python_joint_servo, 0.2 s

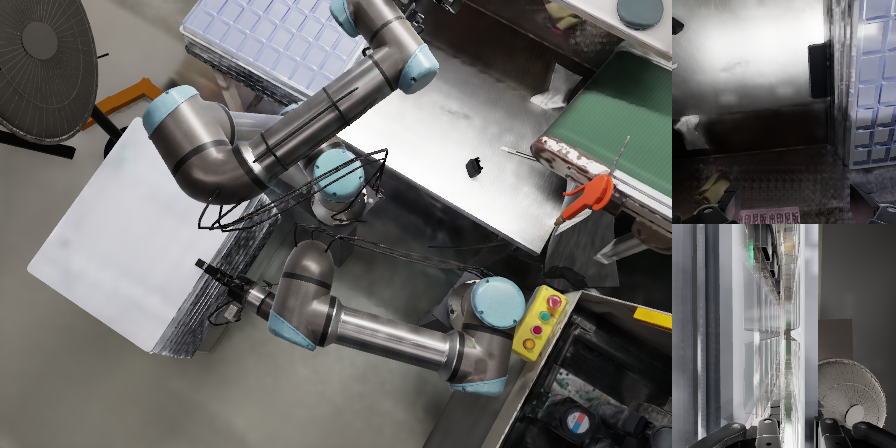R joints 205 -5 86 -255 -107 90, -368 425 -102, -14 98 -10, -4 10 99, 25. L joints 73 -126 111 -104 -81 -16, 382 292 437, 49 1 -87, -1 100 1, 88. Camera -326 -33 1478, 18 15 -97, 64 -77 0
right.servo_j([3.576, -0.088, 1.503, -4.449, -1.860, 1.575])
right.gripper.move(0.025)
left.servo_j([1.267, -2.190, 1.939, -1.813, -1.414, -0.276])
left.gripper.move(0.088)

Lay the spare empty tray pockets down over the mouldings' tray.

right.servo_j([3.593, -0.107, 1.573, -4.491, -1.876, 1.580])
right.gripper.move(0.000)
